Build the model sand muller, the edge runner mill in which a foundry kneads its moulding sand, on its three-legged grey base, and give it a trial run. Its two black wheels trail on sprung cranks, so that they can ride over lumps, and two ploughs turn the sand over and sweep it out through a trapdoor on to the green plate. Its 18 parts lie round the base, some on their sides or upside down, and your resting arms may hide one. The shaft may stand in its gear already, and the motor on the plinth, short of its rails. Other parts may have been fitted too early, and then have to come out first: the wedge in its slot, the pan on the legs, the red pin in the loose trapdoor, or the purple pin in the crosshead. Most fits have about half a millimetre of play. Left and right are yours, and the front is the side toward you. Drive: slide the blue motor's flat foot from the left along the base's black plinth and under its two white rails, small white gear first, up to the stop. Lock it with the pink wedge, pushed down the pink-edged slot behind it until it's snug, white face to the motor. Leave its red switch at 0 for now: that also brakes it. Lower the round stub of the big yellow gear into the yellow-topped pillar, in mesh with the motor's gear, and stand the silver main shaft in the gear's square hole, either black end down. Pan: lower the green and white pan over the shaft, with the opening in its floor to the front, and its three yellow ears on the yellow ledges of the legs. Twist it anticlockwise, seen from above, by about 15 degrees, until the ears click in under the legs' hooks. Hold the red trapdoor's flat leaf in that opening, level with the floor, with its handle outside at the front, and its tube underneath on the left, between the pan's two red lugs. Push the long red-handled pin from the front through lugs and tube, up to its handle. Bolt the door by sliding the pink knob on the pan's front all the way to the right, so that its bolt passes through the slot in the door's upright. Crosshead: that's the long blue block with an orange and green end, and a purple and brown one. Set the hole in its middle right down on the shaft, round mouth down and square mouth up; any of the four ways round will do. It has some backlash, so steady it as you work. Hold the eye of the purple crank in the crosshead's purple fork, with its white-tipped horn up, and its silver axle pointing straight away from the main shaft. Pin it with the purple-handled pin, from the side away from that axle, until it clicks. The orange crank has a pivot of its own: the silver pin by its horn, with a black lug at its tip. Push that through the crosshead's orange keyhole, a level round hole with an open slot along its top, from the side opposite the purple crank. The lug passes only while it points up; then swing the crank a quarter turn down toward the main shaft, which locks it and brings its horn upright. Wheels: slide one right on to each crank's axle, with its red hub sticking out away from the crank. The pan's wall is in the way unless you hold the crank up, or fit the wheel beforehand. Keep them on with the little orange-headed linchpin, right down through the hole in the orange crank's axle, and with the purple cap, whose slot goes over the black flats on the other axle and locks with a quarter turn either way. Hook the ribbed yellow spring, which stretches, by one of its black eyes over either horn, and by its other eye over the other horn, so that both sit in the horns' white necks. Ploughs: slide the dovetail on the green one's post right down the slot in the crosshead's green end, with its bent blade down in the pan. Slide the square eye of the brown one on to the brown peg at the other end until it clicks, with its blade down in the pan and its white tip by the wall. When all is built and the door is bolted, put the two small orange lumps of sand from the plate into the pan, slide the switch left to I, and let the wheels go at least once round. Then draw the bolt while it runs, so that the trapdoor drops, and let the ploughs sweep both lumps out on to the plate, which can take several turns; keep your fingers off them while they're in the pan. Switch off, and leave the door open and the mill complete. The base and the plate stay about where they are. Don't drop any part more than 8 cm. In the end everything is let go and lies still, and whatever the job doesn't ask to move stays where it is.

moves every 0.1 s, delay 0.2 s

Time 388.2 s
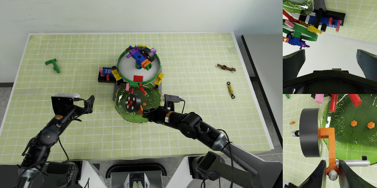C566 R510670304441571540580558514015 L444662318524548584404523514099

L487499498505499508500
L488498498504499507500
L488498497504499508500
L490498497504498506500
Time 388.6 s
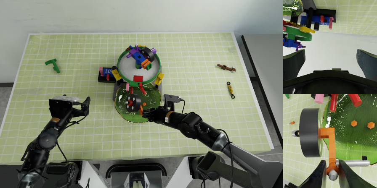C566 R510670304441571540580558514015 L439662317518546587402511514099

L490500497503498506500
L489500497503498506500
L492499498503499505500
L495499498502499503500
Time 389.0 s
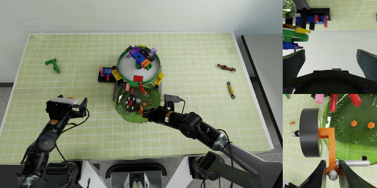C566 R510670304441571540580558514015 L436662316514544589401504514099

L497499499
L498499499
L498499499
L498499499
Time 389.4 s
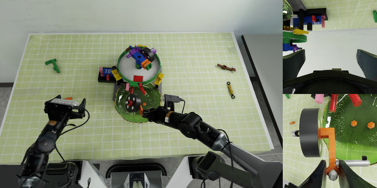C566 R510670304441571540580558514015 L435662316512544589401499514099

hold
hold
hold
hold
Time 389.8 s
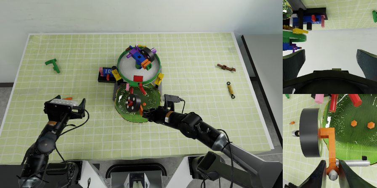C566 R510670304441571540580558514015 L435662316512543589401500513099

hold
R495492499503495497490 L513494497501507503500
R490483498506490495490 L527488495502515505500
R491484499506491495490 L526488495501514505500
R491482499508489494490 L532484491502518507460
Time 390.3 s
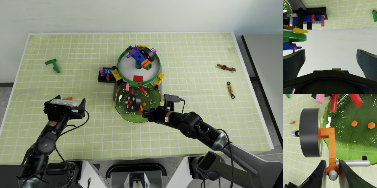C566 R510669304441571539580558516015 L436661315513543590401499515099

R490480499509487492490 L537481488502520507460
R492484499508489493490 L530485489501516506460
R492481499509489493490 L530485486501517506463
R491479499511487492490 L532483482502519508476
